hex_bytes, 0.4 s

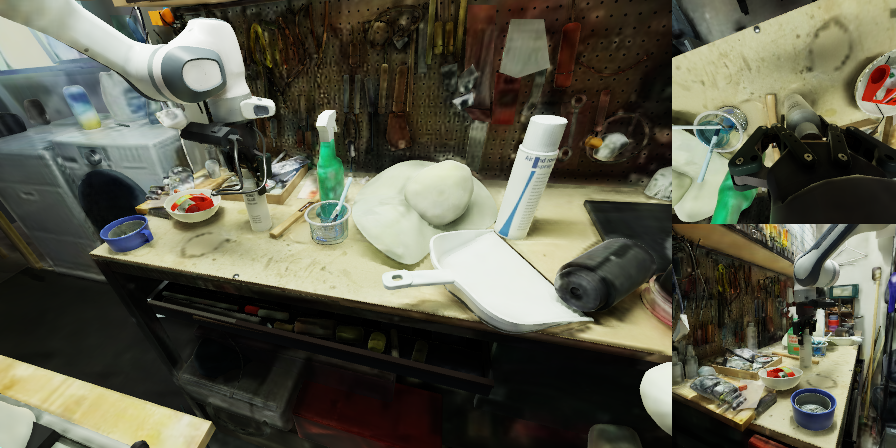R -223 323 664, 0 100 0, -82 0 57, 58. Camera 434, -4 55 83, 100 7 0

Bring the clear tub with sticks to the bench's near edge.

7FD8048057EC7FC805175
